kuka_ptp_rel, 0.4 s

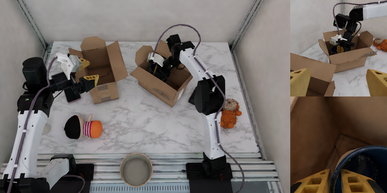R joints 18 133 121 -65 -33 -54, 452 -75 115, 2 58 -81, 97 -22 -13, 10. L joints 4 60 61 -21 57 18, 293 178 362, 55 -82 -17, -83 -55 0, 66. Camera -157 6 973, 49 -3 -87, -1 -100 3

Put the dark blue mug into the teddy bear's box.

R: PTP_REL {A1 0.25, A2 -0.07, A3 -1.65, A4 1.62, A5 1.18, A6 0.64}
R: GRIP(0.0)
